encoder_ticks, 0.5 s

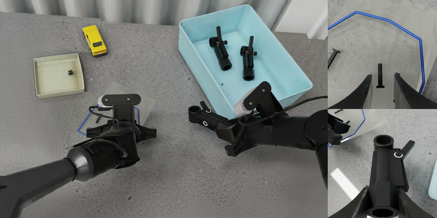R joints -11 76 -57 43 61 -65, 300 -211 128, 39 52 -76, 68 -72 -15, 30. L joints -53 107 -75 42 45 -79, 349 18 20, 58 2 -81, 4 -100 0, 21. Camera 0 -3 714, 50 -10 -86, -2 -99 11
1928,2914,1401,2535,2744,1313,30,1448,3264,1198,2525,2561,1155,21

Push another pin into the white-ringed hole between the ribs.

1928,2914,1401,2535,2744,1313,0,1453,3271,1200,2525,2562,1150,20
